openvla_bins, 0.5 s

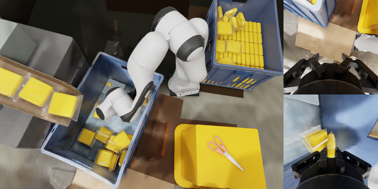R -10 -8 1067, 58 -31 75, 20 -84 -50, 26. L -74 552 698, 0 33 94, 100 1 -1, 85. Camera 1152, 0 -33 -94

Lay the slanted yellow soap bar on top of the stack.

127 135 135 128 128 128 254 128 128 128 128 128 128 255
